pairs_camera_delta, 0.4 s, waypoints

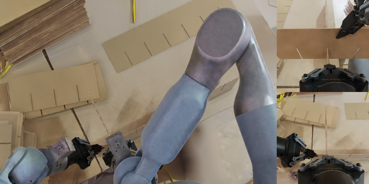R -71 150 1102, -22 -12 97, 89 -44 14, 2. L -112 173 1177, 55 -3 84, 46 84 -27, 2. Camera 1292, 0 -31 -95

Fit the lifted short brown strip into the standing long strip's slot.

R: position x=+1 y=+13 z=+44 rotation rx=+0.0 ry=+0.3 rz=+0.0 grip=-2 | L: position x=+0 y=+0 z=+0 grip=-2
